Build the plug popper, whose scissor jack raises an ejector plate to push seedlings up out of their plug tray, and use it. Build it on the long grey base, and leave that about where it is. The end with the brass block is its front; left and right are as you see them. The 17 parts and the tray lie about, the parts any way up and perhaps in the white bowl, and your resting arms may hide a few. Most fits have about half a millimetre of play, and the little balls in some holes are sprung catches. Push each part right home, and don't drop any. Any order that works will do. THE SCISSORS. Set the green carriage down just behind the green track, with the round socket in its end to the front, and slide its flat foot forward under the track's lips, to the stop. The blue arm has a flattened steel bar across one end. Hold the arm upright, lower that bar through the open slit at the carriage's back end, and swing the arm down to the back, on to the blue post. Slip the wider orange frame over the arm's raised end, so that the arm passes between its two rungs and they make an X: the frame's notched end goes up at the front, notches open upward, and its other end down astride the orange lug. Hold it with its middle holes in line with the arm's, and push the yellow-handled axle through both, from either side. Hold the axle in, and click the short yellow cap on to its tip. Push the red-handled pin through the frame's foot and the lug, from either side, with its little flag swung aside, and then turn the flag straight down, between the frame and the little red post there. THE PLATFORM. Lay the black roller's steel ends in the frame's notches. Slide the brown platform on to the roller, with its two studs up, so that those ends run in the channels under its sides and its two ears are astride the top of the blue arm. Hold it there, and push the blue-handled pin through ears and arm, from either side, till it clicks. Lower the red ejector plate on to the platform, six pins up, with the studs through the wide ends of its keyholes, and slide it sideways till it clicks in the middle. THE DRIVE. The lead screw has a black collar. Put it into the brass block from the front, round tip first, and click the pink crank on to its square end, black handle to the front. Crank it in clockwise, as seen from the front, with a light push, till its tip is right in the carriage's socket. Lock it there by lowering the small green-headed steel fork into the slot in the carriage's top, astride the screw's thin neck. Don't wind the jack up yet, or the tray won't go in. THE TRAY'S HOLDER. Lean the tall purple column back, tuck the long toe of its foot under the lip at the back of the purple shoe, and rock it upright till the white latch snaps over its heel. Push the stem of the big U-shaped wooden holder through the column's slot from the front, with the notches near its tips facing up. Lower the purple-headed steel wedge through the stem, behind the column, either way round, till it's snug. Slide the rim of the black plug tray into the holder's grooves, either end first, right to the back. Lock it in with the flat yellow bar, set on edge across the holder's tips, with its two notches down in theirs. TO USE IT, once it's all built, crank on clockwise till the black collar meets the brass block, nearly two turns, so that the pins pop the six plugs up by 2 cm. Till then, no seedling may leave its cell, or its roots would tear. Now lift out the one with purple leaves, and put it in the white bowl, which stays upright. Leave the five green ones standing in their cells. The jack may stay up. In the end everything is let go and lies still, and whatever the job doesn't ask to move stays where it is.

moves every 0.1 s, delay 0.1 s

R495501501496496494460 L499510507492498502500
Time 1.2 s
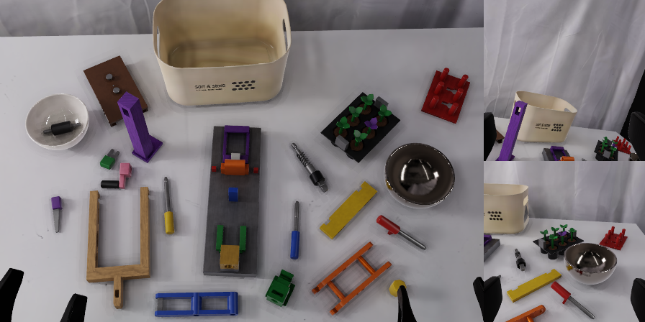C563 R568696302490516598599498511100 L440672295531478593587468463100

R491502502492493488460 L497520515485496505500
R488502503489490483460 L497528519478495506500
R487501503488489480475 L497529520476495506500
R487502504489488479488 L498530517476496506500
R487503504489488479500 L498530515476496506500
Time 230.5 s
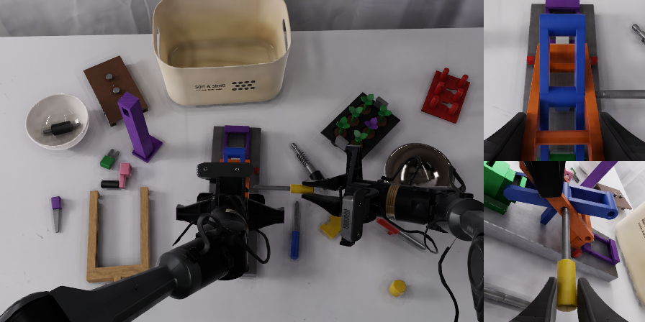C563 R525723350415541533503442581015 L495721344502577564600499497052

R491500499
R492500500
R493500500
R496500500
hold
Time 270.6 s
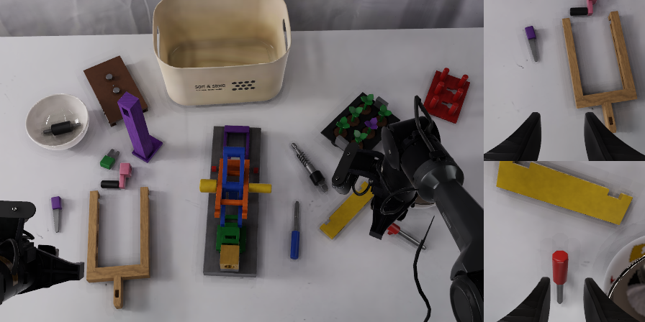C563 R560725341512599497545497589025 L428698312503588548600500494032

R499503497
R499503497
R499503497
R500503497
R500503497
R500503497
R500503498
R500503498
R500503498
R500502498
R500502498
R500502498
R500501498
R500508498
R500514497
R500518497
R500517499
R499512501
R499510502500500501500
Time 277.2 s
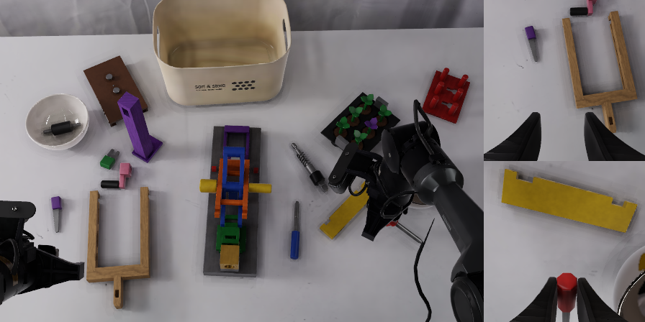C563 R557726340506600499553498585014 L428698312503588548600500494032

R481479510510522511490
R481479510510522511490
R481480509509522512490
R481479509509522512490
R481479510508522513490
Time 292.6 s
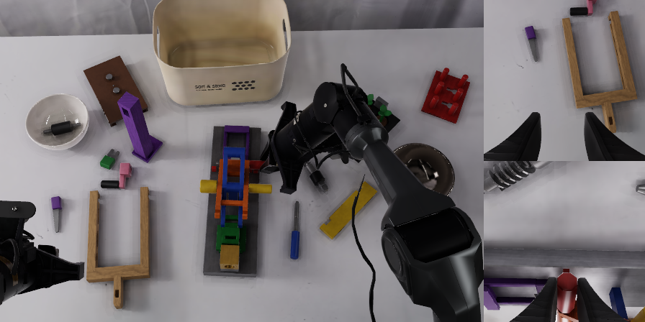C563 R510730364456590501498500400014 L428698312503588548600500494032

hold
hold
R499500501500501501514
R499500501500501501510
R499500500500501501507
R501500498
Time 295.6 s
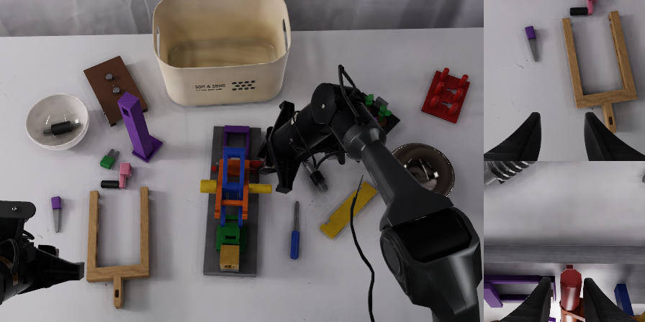C563 R509730365454589502496500400024 L428698312503588548600500494032

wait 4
R508483499501497499500
R515466498502496499500
R516469500507490497500
R515480502511485495500
R509493503510487495500
R505499501506492497500
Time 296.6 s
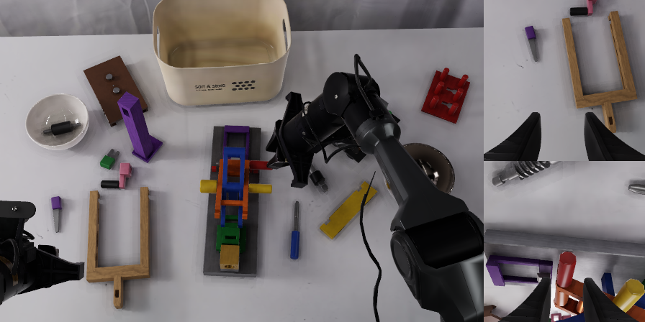C563 R513723364456590502507505400024 L428698312503588548600500494032

R503499501503497498500
R502498502
R501498503
R501497503
R501497503
R501498503
R501497503
R501497503
R501497503
R501497503
R501497503
R501498503
R504498503506493497511
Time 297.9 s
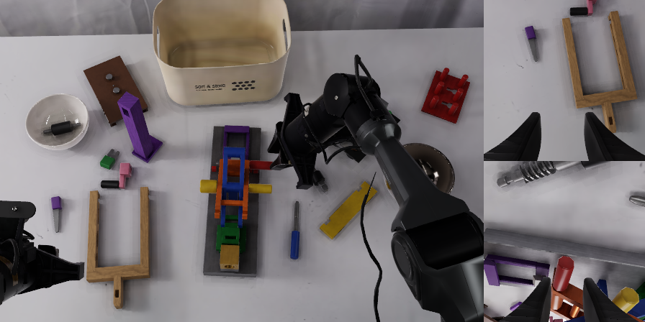C563 R514723364457590501512507401024 L428698312503588548600500494032

R507499503510486495511
R510500502513480493507
R511501502514478493500
R510501503515478493500
R510501504515478493500
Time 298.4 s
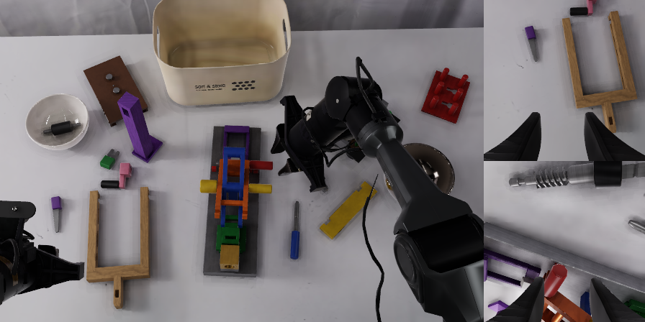C563 R517724363461592502533516407034 L428698312503588548600500494032

R511500504515478492500
R511500505515478492500
R510499505514477492500
R509499504514477492500
R509499504513477492500
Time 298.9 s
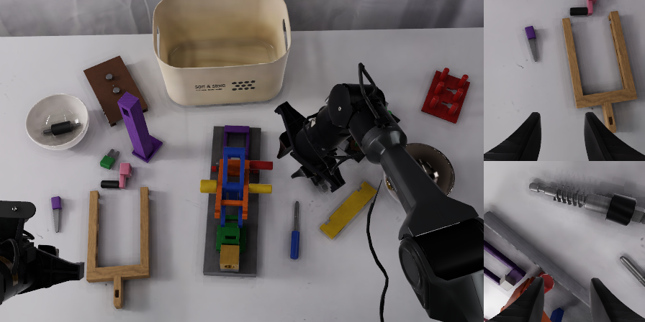C563 R521725362467594506561526425034 L428698312503588548600500494032

R510499504513477492500
R509499504513477492500
R509498504513477491500
R509498504513477491500
R509498504513476491500
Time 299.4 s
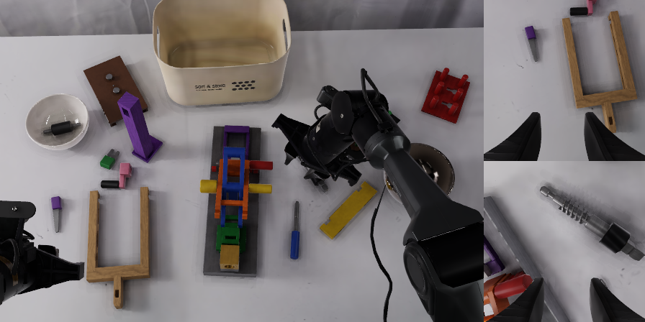C563 R525726362473596509583528452034 L428698312503588548600500494032

R508498504512476491500
R508498504512476491500
R507497504512476491500
R507497503512475491500
R507497503511475491500
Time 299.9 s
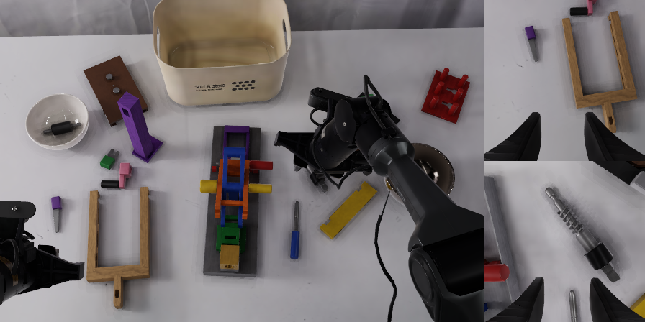C563 R529726361479597513596523484034 L428698312503588548600500494032

R507497504511475491500
R507497504511475491500
R507497504511475491500
R507497504510476491500
R507496504510476490500
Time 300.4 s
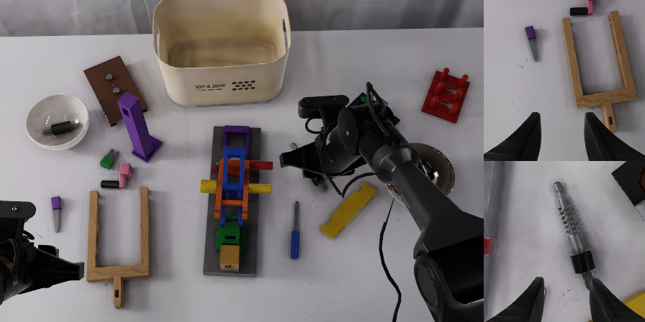C563 R532727360484597517597513519034 L428698312503588548600500494032

R507496504510476490500
R506496503510475490500
R503496504508483493500
R501496505506490496500
R499495506504496499500
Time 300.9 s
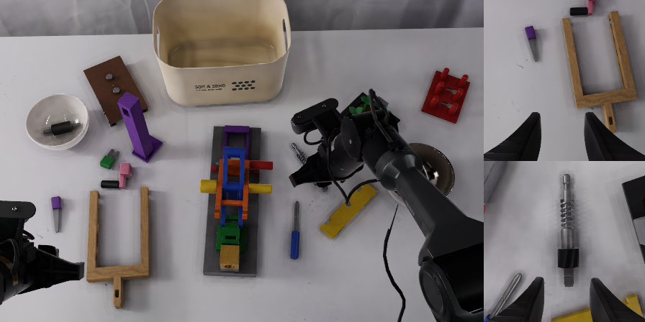C563 R535727360488597520588501547034 L428698312503588548600500494032

R498495506504498500500
R497495506504498500500
R497495506504499500500
R497496506504499500500
R497496506504499500500
R497496506504499500500
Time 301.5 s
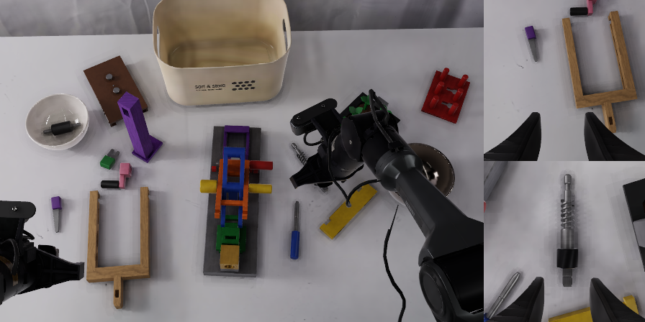C563 R535727360488597520588500548034 L428698312503588548600500494032

R497495505503499500500
R497495505503499500500
R498496505503499500500
R498496505
R498496505503499500500
R498496505
R498496504
R499496504
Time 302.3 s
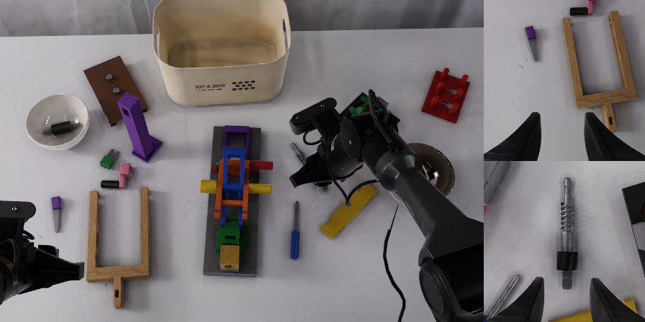C563 R535727360488597522587500549034 L428698312503588548600500494032

R499497503
R500498502
R500498502
R500498502
R500498502
R500498502
R500498502
R499499501
hold
R498511503
R498520505
R498527506
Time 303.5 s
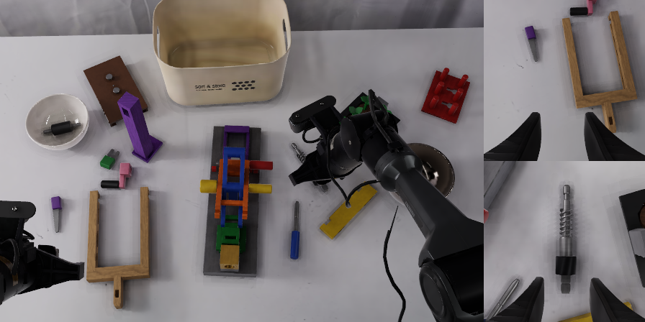C563 R534726362488596525587499549034 L428698312503588548600500494032

R499530502
R499528500
R499524499
R499520499
R499518499
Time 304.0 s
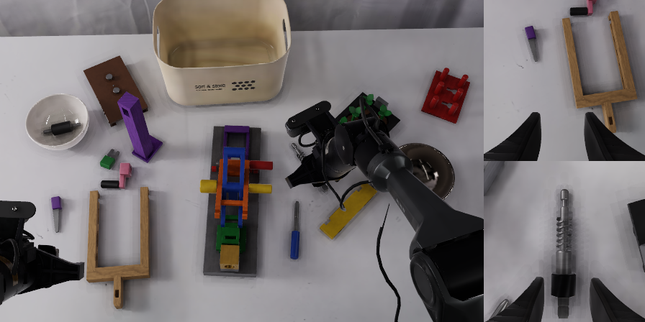C563 R533734364488596525587498549034 L428698312503588548600500494032

R499518498
R499518498
R499518498
R499516497
R500513496
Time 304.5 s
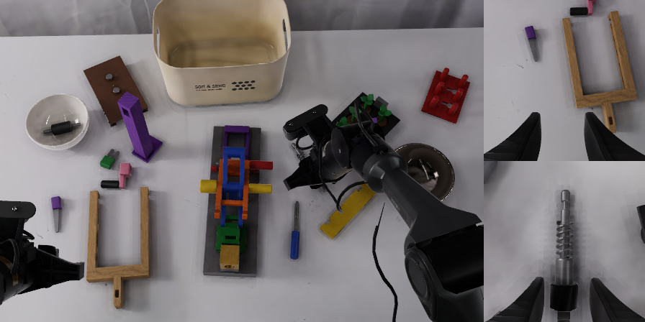C563 R533737365488596526587498550034 L428698312503588548600500494032

R500510496
R500509496
R500509496
R500509496
R500509496
R500507496
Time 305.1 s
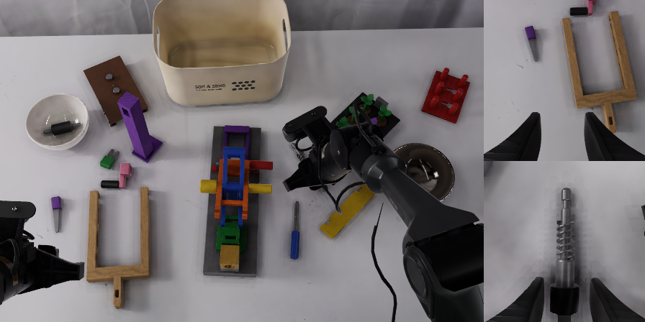C563 R533739365488596525587498550034 L428698312503588548600500494032

R500504497
R500502498
hold
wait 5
R500500500500500500466
R500500500500500500466
